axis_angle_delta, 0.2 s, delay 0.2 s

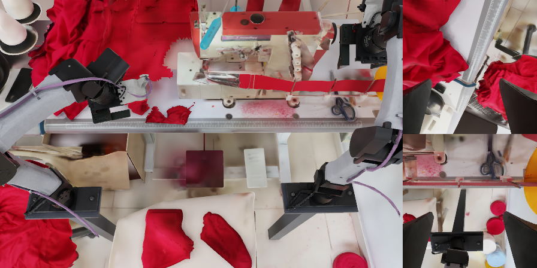R 280 -452 299, 47 -2 -88, -1 -100 2, 87. L 243 259 189, 39 -1 -92, -90 -19 -39, 86. Camera -265 -28 1018, 43 0 -90, -2 -100 -1

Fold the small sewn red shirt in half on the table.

done
